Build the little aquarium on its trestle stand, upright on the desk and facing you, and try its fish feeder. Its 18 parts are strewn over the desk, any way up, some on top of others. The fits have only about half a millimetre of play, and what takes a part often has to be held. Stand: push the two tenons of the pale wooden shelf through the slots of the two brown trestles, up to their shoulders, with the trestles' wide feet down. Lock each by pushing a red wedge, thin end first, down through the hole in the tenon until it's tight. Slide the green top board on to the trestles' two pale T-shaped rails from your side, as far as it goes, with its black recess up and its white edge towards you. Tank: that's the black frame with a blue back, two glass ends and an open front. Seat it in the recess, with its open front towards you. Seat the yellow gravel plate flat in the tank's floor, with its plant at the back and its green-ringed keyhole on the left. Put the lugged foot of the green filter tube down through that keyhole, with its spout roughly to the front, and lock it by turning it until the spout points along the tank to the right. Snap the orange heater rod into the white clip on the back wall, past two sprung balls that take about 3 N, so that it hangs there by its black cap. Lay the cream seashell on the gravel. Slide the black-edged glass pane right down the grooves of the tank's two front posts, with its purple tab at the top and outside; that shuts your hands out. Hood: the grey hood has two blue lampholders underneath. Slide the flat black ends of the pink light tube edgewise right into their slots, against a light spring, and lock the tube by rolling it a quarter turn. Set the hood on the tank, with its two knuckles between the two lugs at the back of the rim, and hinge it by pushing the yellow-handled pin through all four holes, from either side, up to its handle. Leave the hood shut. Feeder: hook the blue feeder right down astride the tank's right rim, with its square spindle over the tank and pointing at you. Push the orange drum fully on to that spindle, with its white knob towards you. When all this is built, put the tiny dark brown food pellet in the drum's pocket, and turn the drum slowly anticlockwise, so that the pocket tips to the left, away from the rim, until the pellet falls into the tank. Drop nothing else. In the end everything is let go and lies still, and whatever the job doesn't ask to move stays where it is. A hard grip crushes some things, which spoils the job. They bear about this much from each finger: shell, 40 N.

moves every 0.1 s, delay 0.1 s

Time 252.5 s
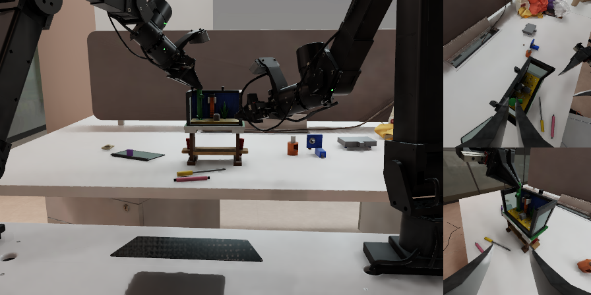C513 R513531466426533558564506577059 L487518493564568535548501412010

L499506502
L498506502
L499506502
L499505502
L499505501
L498505501
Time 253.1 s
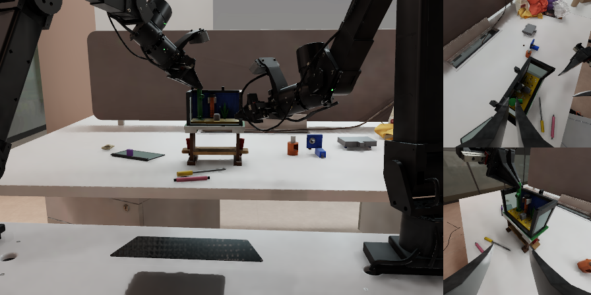C513 R513531466426533558564506577059 L487518494564568536548500412010

L498504501
L498504501
L498504500
L499504500
L499504500
L498504500
L498504501
L498504500
L499504500
L499504500
L498503500
L499498501500500501491
L500493501500501500491
